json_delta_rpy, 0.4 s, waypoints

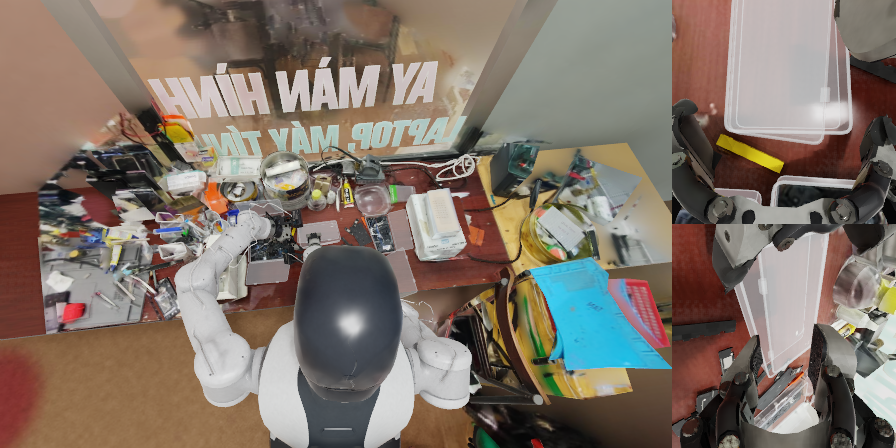R 468 88 69, 64 10 -76, 75 12 65, 41. L 506 147 29, 14 -73 -67, -98 -18 0, 120. Camera 13 7 1237, 41 0 -91, 1 -100 1

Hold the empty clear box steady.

{"right": {"position": {"x": 3.1, "y": 10.4, "z": -5.7}, "rotation": {"roll": 0.1, "pitch": 0.1, "yaw": 0.0}, "grip": 0.33}, "left": {"position": {"x": 0.2, "y": -6.1, "z": -5.7}, "rotation": {"roll": 0.3, "pitch": 0.1, "yaw": -0.4}, "grip": 0.82}}
